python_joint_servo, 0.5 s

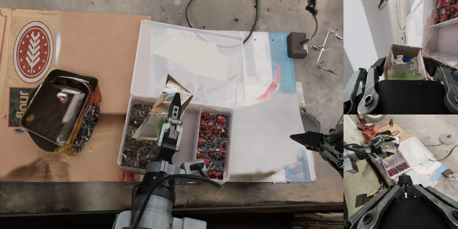R joints -26 13 -29 100 50 -20 -33, 468 -256 227, 38 56 -74, 83 -56 0, 0. L joints 50 -77 30 -79 69 43 -3, 551 -55 142, 97 -18 -19, -16 15 -98, 82. Camera 292 2 849, 33 -8 -94, -1 -100 8
right.servo_j([-0.459, 0.219, -0.506, 1.753, 0.876, -0.350, -0.583])
right.gripper.move(0.000)
left.servo_j([0.879, -1.351, 0.523, -1.379, 1.205, 0.756, -0.050])
left.gripper.move(0.082)

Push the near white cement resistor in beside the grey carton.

left.servo_j([0.880, -1.382, 0.541, -1.338, 1.639, 0.757, 0.210])
left.gripper.move(0.076)
